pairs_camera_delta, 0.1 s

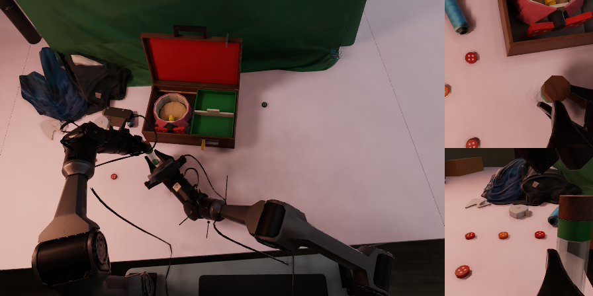R -219 28 923, -67 -63 40, 74 -57 35, 28. L -239 -9 841, 26 5 96, 95 17 -27, 22. Camera 903, -2 -42 -91

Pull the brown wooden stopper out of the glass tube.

R: position x=+3 y=-1 z=+4 rotation rx=+0.7 ry=+0.4 rz=+0.7 grip=-10 | L: position x=+0 y=+0 z=+0 grip=+1
